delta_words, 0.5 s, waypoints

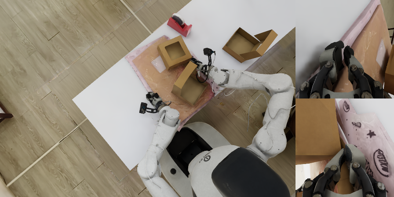R 267 1379 379, -67 49 56, 64 76 11, 0. L 7 1381 168, -50 56 66, 13 -71 69, 0. Camera 1420, 0 100 10, 100 0 0

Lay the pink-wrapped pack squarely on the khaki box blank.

R right 30 tipnear 1 ccw 3 tipleft 2 L up 5 near 25 tipaway 2 cw 3 tipright 2
